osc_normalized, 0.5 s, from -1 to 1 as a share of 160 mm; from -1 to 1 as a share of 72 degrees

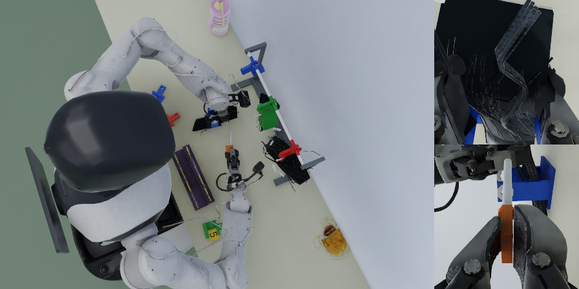R 380 30 76, 33 94 -8, -1 -8 -100, 8. L 422 197 47, 16 -3 -99, -20 -98 0, 46. Camera 193 -221 1330, 11 23 -97, 92 -40 1

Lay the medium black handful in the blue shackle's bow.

[0.000, 0.000, 0.000, 0.000, 0.000, 0.000, 1.00, -0.014, 0.002, -0.100, 0.017, 0.098, 0.003, 0.30]
